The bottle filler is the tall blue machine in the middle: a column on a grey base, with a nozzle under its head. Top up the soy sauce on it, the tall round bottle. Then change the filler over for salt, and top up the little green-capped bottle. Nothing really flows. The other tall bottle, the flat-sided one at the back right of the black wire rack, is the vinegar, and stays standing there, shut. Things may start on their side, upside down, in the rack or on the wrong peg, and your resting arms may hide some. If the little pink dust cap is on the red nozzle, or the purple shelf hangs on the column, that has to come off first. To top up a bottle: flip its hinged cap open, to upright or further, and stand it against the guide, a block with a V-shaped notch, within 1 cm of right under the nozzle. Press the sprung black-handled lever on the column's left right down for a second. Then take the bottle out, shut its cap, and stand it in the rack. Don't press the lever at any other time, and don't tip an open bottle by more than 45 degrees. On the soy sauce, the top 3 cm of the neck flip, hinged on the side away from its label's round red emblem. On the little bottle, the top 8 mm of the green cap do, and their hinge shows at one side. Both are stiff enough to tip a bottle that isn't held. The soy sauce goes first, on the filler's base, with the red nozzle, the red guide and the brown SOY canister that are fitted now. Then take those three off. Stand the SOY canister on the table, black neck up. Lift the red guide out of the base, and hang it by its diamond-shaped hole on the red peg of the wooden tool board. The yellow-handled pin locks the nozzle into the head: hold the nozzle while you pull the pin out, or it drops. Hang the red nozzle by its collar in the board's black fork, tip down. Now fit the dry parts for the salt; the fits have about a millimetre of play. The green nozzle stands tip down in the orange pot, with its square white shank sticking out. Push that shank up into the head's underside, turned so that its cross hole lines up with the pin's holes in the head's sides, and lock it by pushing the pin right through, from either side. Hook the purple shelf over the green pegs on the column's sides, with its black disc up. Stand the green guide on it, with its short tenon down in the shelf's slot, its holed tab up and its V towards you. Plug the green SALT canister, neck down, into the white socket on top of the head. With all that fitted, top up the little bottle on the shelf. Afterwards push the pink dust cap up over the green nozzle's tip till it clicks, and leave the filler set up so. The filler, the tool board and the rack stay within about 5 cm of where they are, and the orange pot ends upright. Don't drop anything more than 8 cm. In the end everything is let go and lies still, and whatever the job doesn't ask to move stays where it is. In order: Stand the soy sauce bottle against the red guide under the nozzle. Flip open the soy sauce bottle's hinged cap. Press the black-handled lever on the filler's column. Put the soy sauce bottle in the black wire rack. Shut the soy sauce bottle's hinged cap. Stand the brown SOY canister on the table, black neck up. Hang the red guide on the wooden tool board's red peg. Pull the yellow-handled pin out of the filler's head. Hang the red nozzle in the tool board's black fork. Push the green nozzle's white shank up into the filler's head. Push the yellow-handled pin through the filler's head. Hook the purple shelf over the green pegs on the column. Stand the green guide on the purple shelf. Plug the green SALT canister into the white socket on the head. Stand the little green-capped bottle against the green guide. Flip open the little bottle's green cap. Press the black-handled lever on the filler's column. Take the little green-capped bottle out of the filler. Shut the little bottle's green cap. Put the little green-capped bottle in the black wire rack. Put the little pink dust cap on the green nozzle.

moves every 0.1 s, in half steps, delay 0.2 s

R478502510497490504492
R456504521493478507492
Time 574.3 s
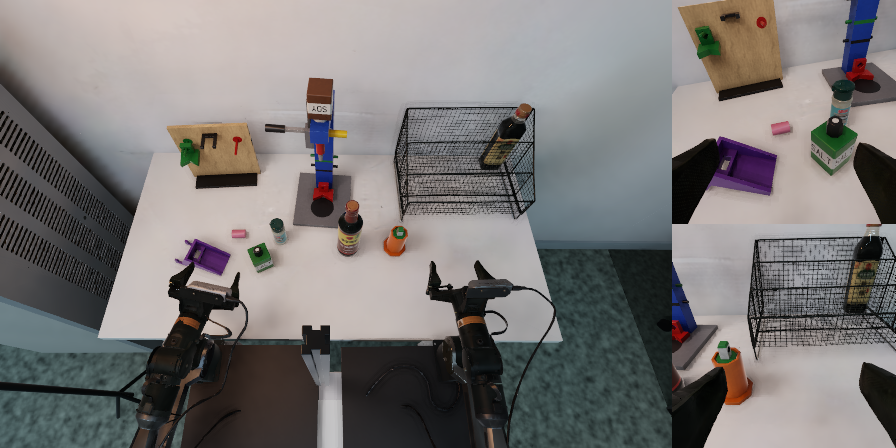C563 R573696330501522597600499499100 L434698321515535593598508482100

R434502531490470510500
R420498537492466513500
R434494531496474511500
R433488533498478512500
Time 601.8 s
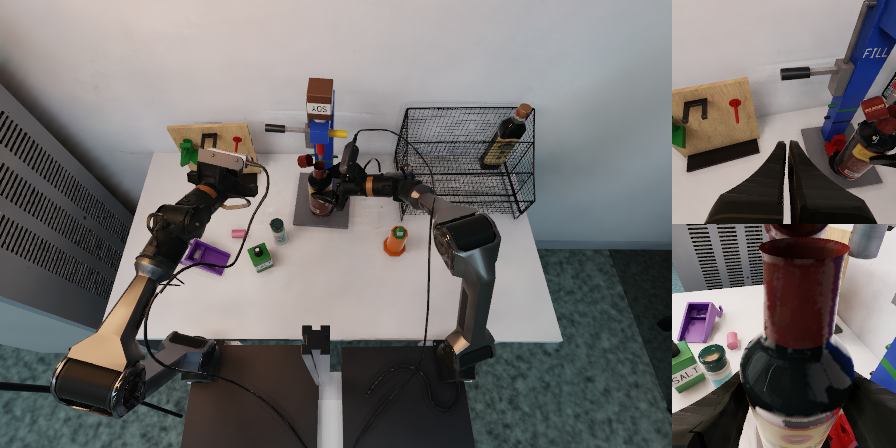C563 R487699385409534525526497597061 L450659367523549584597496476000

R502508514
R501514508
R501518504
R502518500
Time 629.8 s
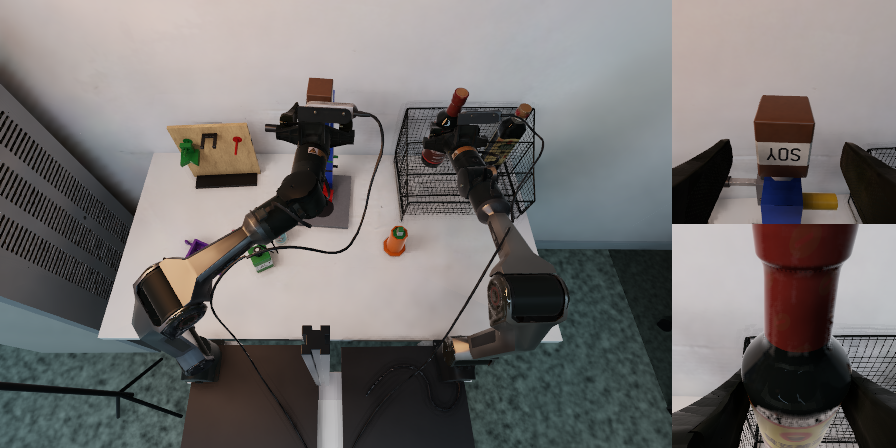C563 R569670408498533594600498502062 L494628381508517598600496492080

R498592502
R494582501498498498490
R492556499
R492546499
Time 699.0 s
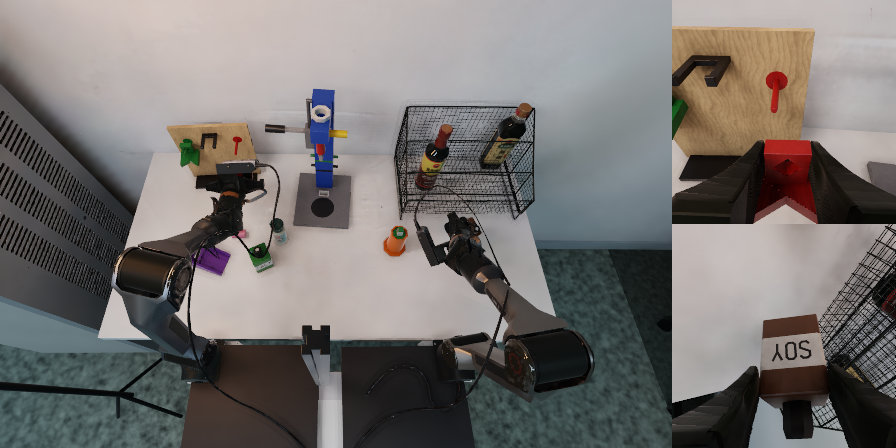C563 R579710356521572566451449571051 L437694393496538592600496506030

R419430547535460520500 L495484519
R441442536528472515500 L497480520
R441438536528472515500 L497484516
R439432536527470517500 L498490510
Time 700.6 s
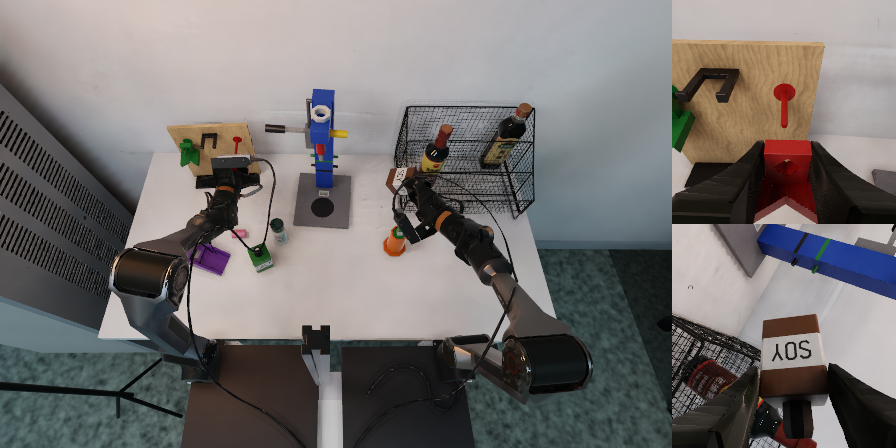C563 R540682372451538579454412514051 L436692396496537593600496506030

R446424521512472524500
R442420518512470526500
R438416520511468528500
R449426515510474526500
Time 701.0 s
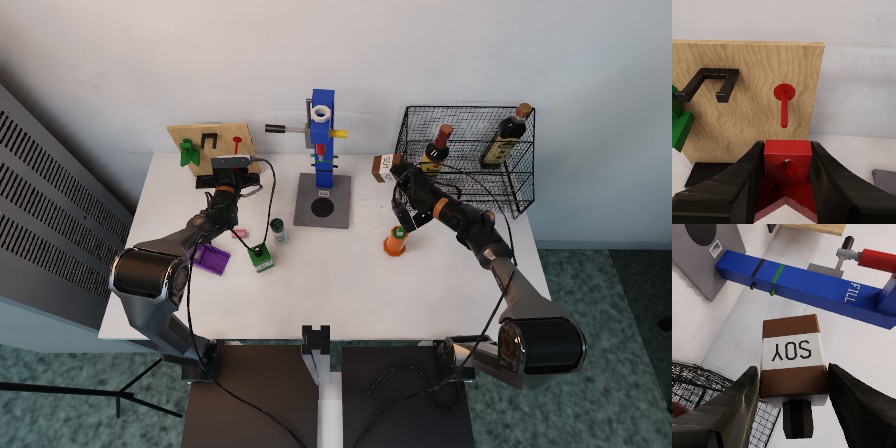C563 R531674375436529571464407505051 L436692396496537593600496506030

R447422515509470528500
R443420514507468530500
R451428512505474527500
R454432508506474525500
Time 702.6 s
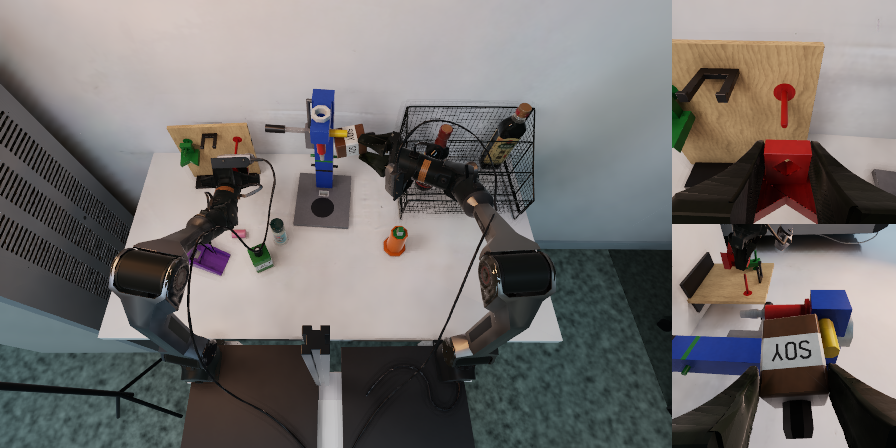C563 R511661382409506541495400502051 L436692396496537593600496506030

R488442490508492514500
R490440488510494514500
R490440488510492514500
R490442488510492512500
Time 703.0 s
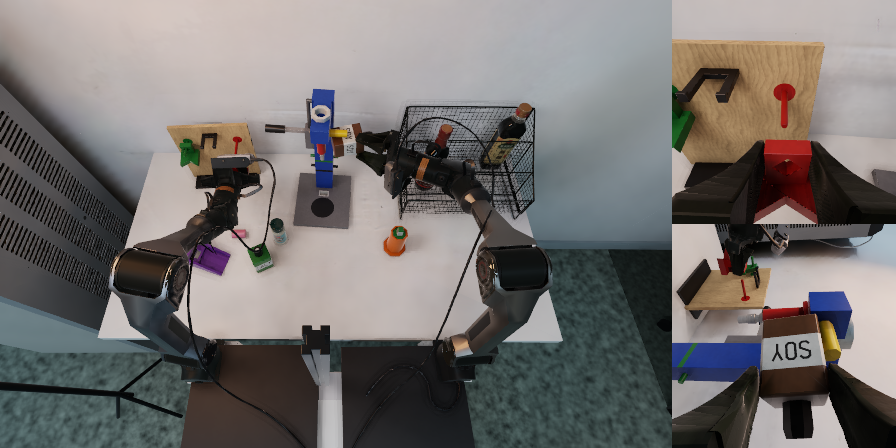C563 R511661382409505540496400503051 L436692396496537593600496506030

R490444488510494512500
R490446488510494510500
R490450488510494510500
R490450488510494510500
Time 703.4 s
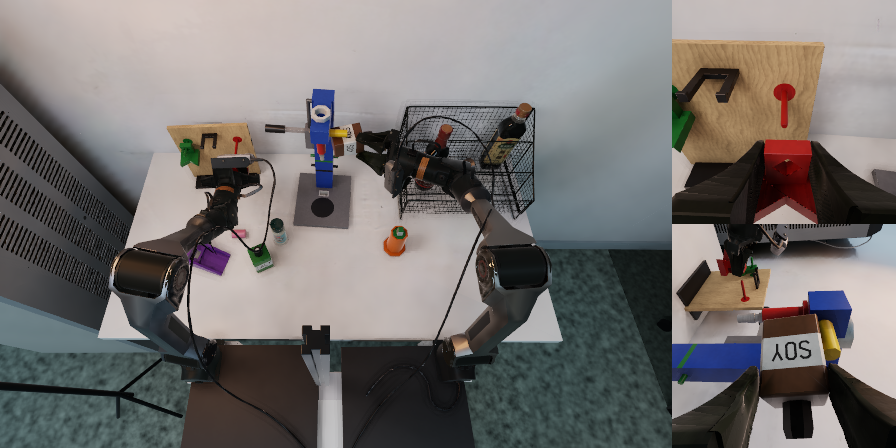C563 R511661382408505540496400503051 L436692396496537593600496506030

R490450488510496510500
R490450488510496510500
R490450488510496510490
R490450488510496510490
R490450488510496510490
R490450488510496510490
R490450488510496510490
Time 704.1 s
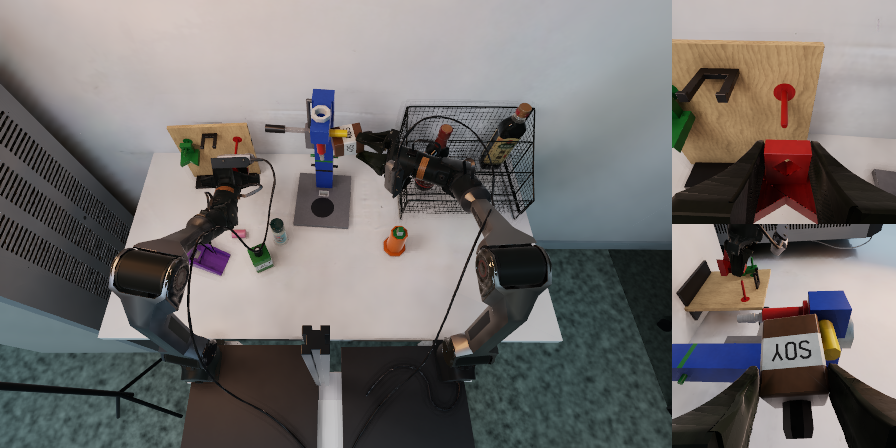C563 R511661382408505540496400503050 L436692396496537593600496506030

R494462489508496510490
R497474491509496508490
R501482492507496507490
R503490492507496507490
R507498495505498505490
R509506495
R515506496504502503490
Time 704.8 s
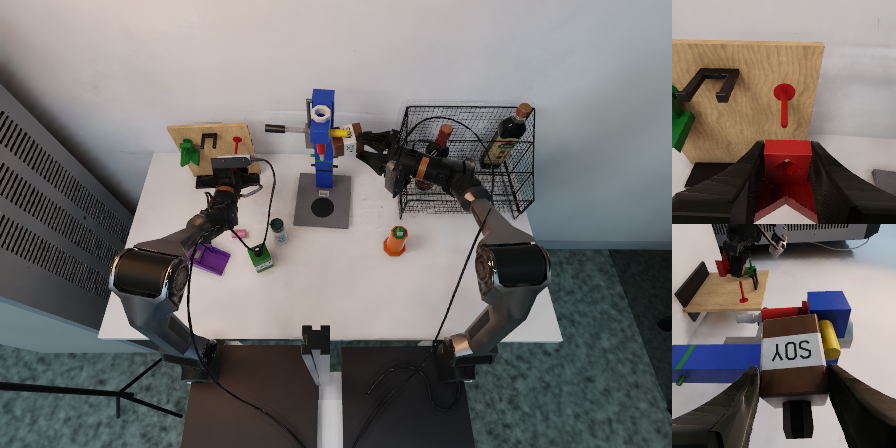C563 R511661382408503539498400501050 L436692396496537593600496506030

R519506495502506502490
R532508491500512502490
R546510492500518502490
R554510493500522500490
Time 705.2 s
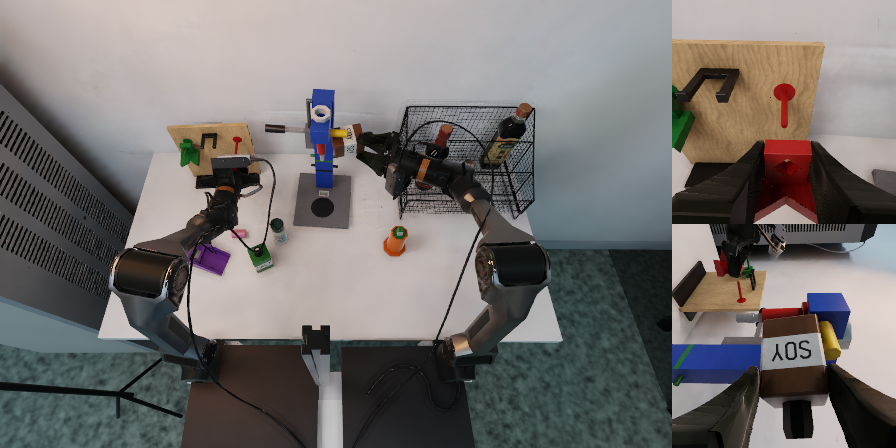C563 R512661382408501540499400500050 L436692396496537593600496506030

R553510497498522500490
R549512498498522498490
R538512501498518498490
R534512502498516498490
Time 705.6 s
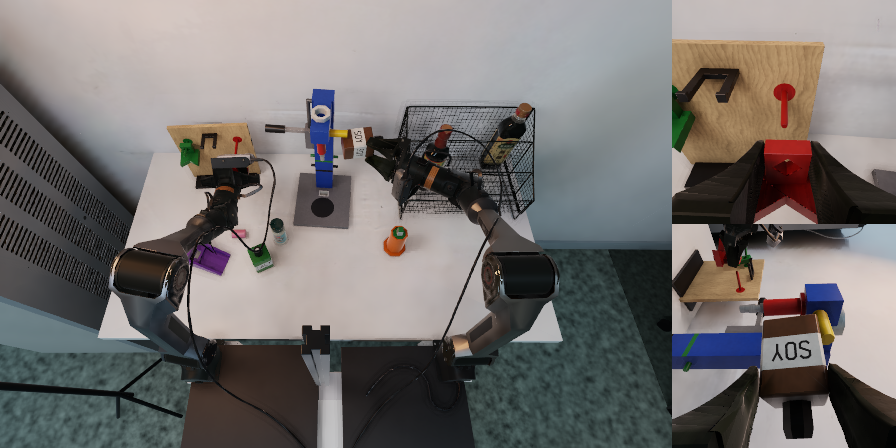C563 R518661380412500547500400500050 L436692396496537593600496506030

R534514502498516498490
R532522502497514495490
R530532501495514493490
R530534503493514493490
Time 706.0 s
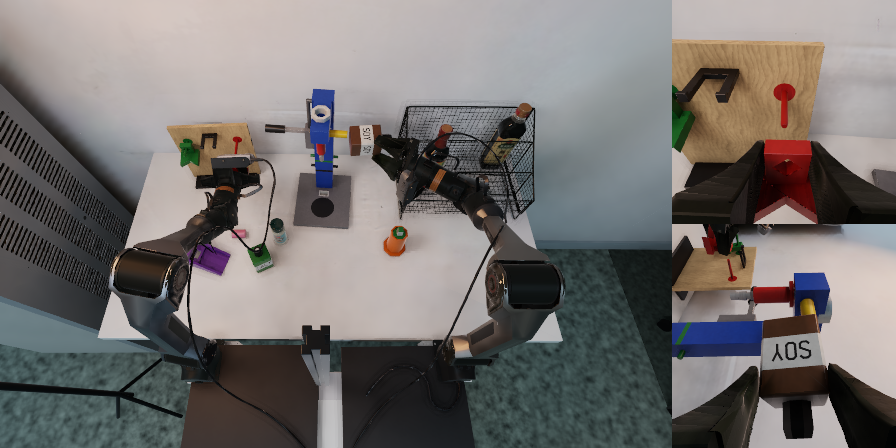C563 R521659380415496552503400498050 L436692396496537593600496506030

R532536504493514493490
R528534505493512493490
R521534506493510493490
R517534505493508493490
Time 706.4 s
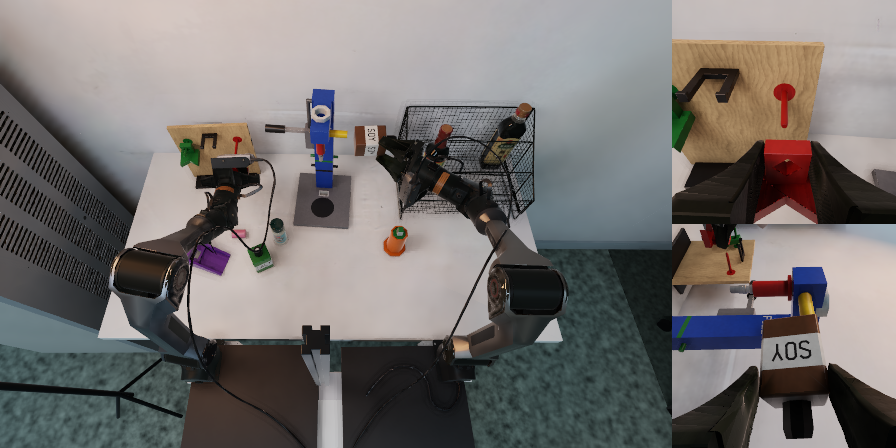C563 R523659379416496555503400497050 L436692396496537593600496506030

R515534505493508493490
R515534505493508493490
R515534505493508493490
R513528504493506493490
R508518503495504495490
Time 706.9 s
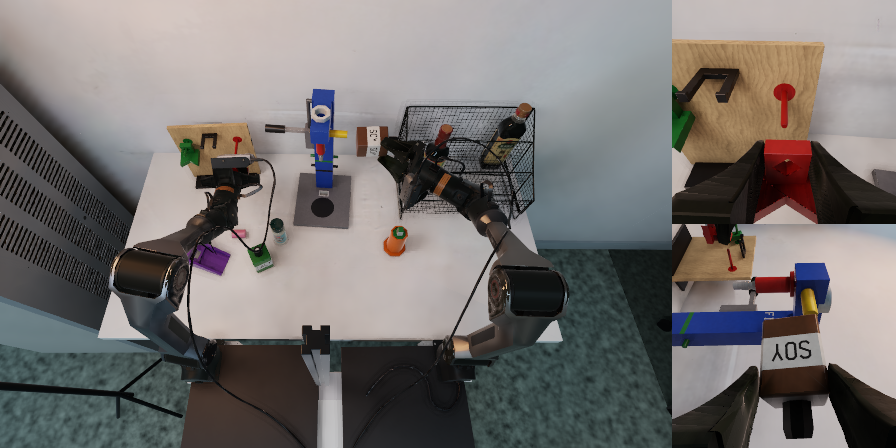C563 R525661380418498557501400499050 L436692396496537593600496506030

R502510500
R498506498
R498502498
hold
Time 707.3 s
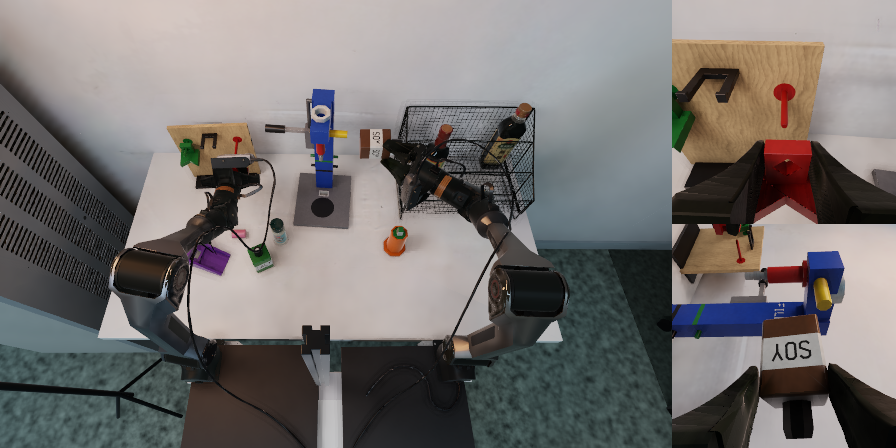C563 R526663381419500558500400500050 L436692396496537593600496506030

hold
hold
hold
R516512493501508492490
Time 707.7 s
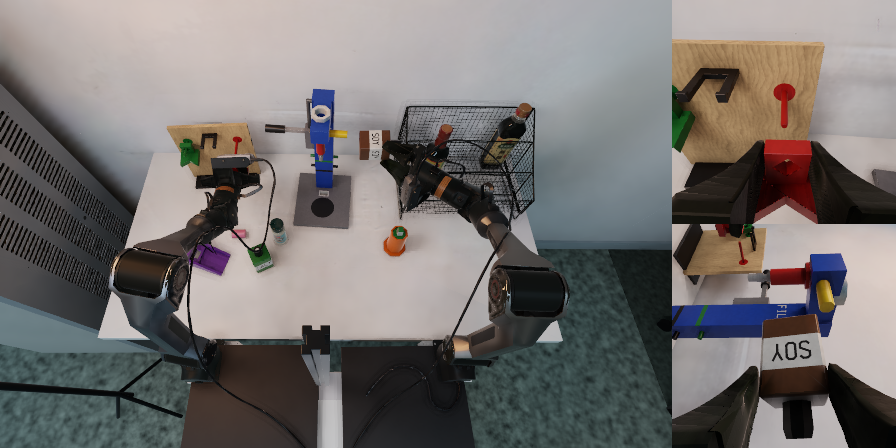C563 R525663380418501558499400501050 L436692396496537593600496506030

R533526487501516482490
R550546480501524470490
R563558478501528462490
R567562475499530459490
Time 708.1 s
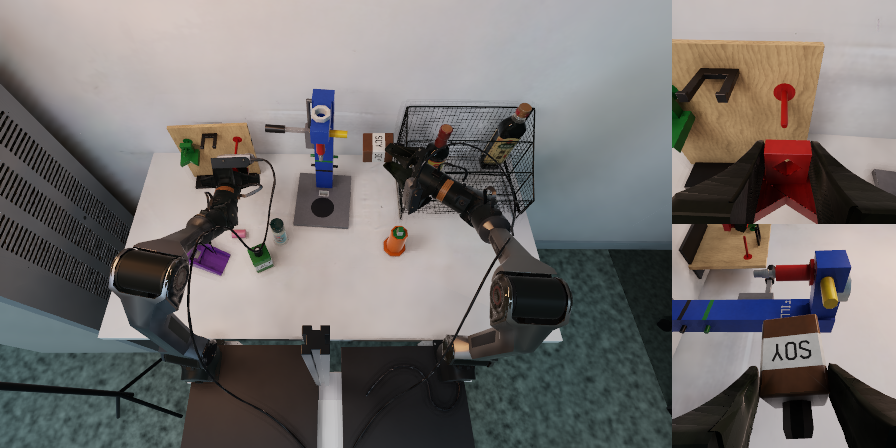C563 R529666378423506563493400501050 L436692396496537593600496506030

R570562474497530459490
R548544482499520471490
R550544482497520471490
R554548479497524469490
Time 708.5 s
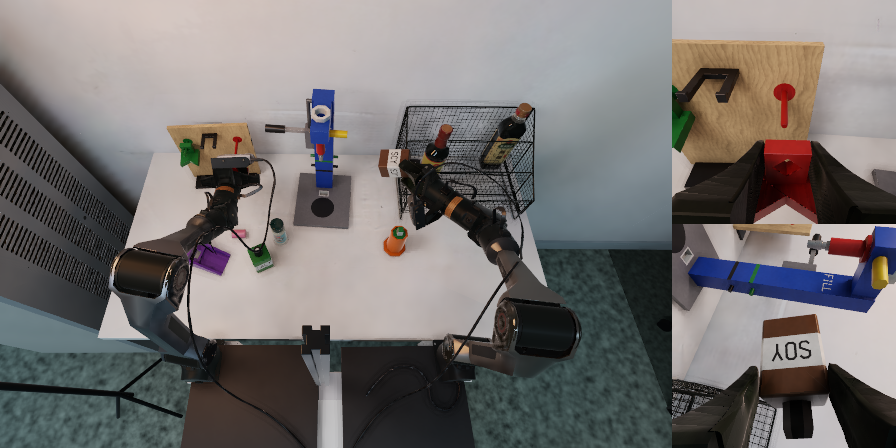C563 R540675374436522574473404505050 L436692396496537593600496506030

R545540484496520475490
R552546481495520473490
R559548478493524470490
R550540480494520475490
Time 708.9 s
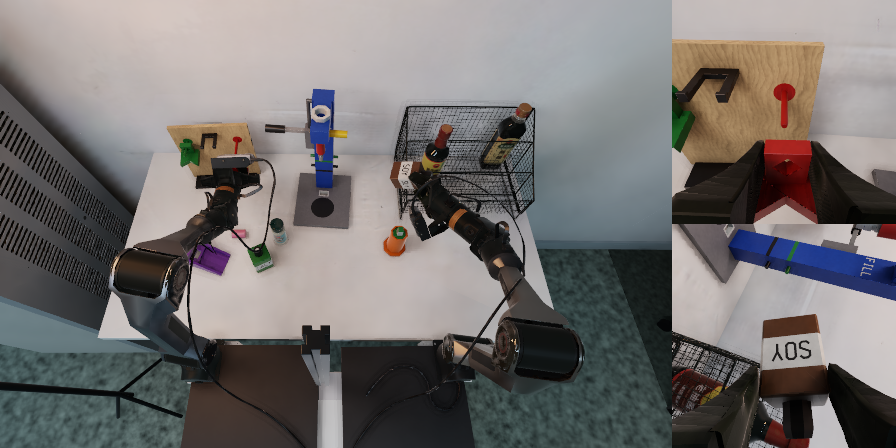C563 R547682372448531580461408510050 L436692396496537593600496506030

R554546479493522472490
R561548476491524470490
R552540479492520476490
R557542477488522476490
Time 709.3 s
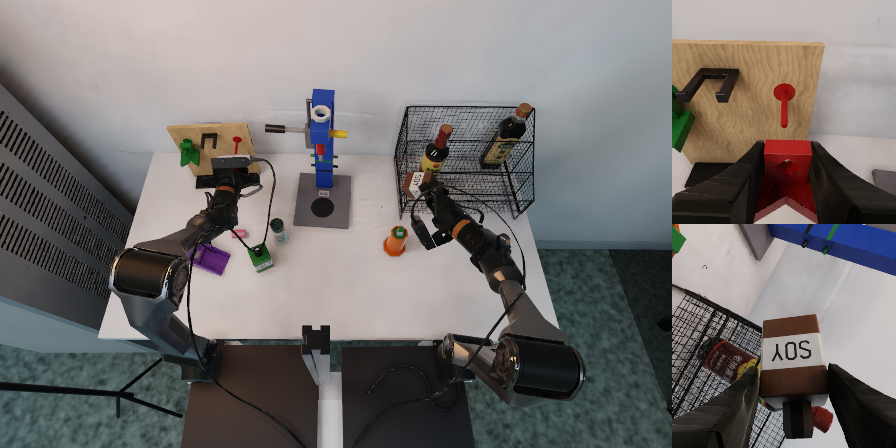C563 R556689368464540584450416518050 L436692396496537593600496506030

R561544474486524473490
R555538477488520476490
R558544471486520473490
R562546468484522473490
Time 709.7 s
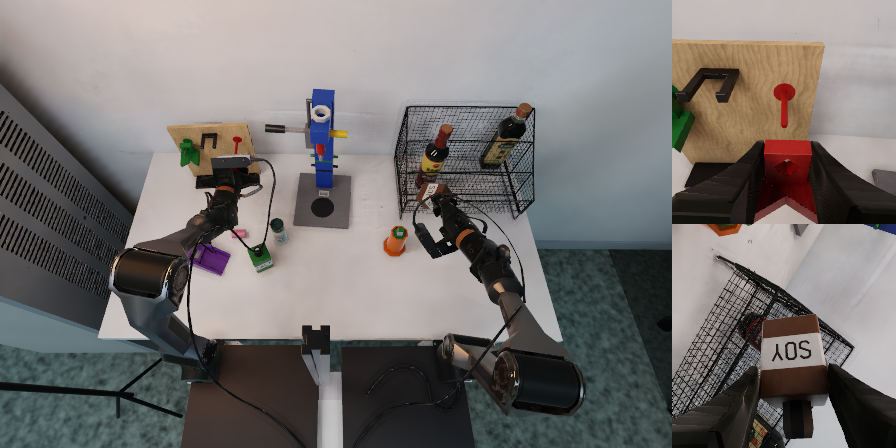C563 R567696364482550585443424532050 L436692396496537593600496506030

R553538473486518477490
R558540471482522477490
R562542468480524476490
R553536473481520478490
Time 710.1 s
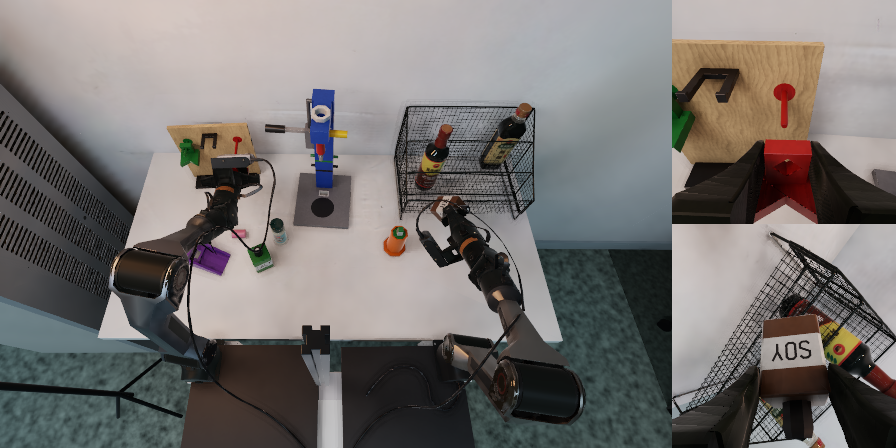C563 R575701360496556583439433542050 L436692396496537593600496506030

R558538468477520478490
R563540464476522475490
R552534470477518480490
R556538467473520479490
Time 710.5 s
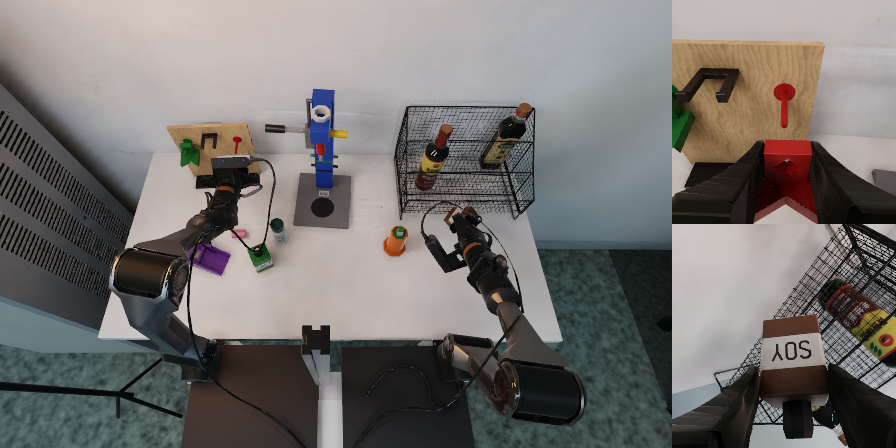C563 R586707355514564575439445558050 L436692396496537593600496506030

R561544462469522478490
R570546457464526475490
R570542459462526475490
R554530471471520481490
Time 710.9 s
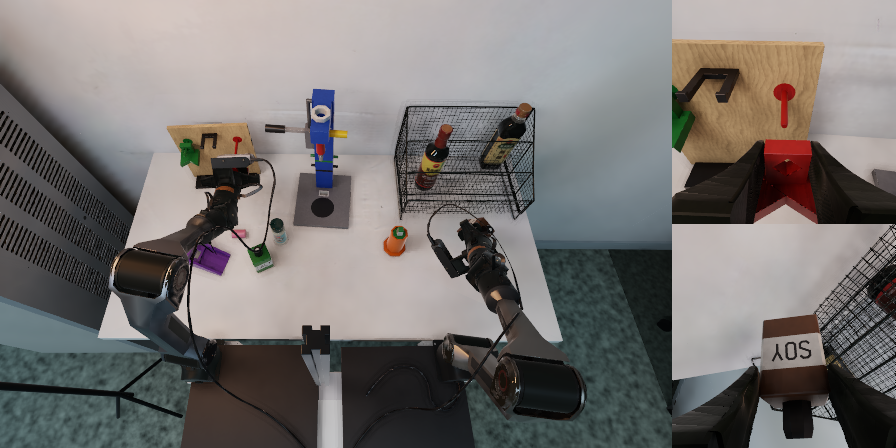C563 R595713348530572562444460573050 L436692396496537593600496506030

R545522477474516483490
R538518480476514486490
R538518482474512485490
R529512485480508486490
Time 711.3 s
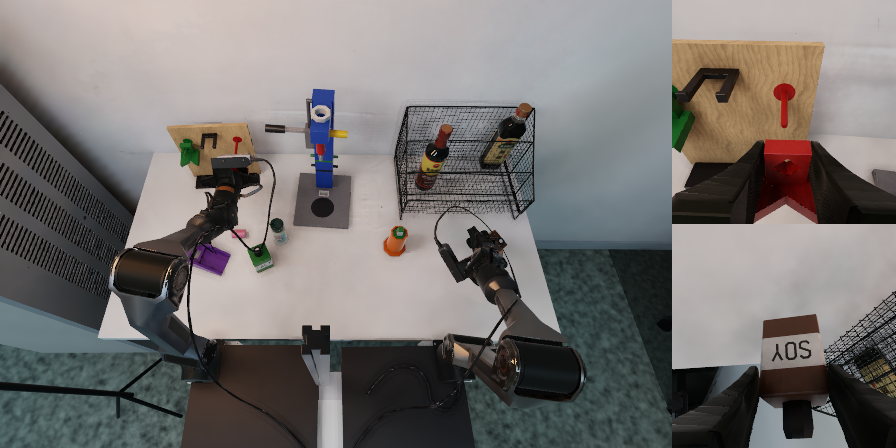C563 R601717344539577551449472581050 L436692396496537593600496506030

R525512486480508488490
R524512488482508489490
R524512490480508488490
R520510491482506489490
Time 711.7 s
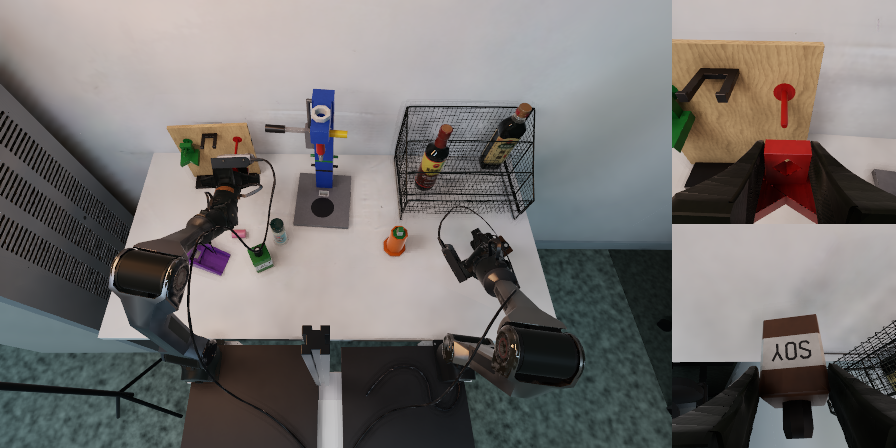C563 R605719342545579542454480586050 L436692396496537593600496506030

R518510491482506489490
R518512489480508488490
R516512491480506488490
R514510492481506491490
